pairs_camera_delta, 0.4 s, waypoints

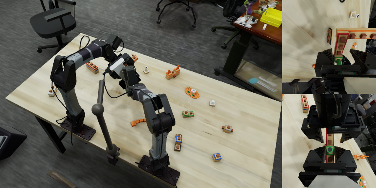R -75 -100 1250, -17 -34 93, 77 -63 -9, 31. L -85 -130 1273, 47 41 78, 76 -64 -11, 70. Camera 1064, 0 -63 -78

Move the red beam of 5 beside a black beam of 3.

R: position x=+0 y=+0 z=+0 rotation rx=+0.0 ry=+0.0 rz=+0.0 grip=-31 | L: position x=+2 y=+10 z=+11 rotation rx=-1.6 ry=-0.5 rz=+1.1 grip=-1
